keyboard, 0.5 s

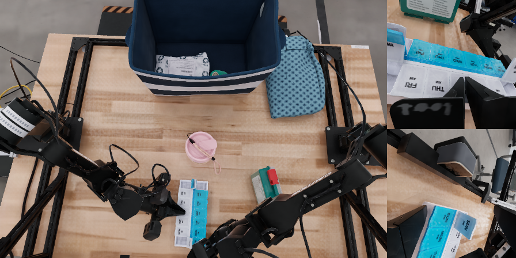R 21 735 -90, -67 66 -34, -59 -75 -29, 79. L -33 753 5, 87 42 -26, -11 -36 -93, 0. Camera 797, 0 95 32, 100 0 0

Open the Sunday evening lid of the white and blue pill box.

R> a2 r16 s1 L> f1
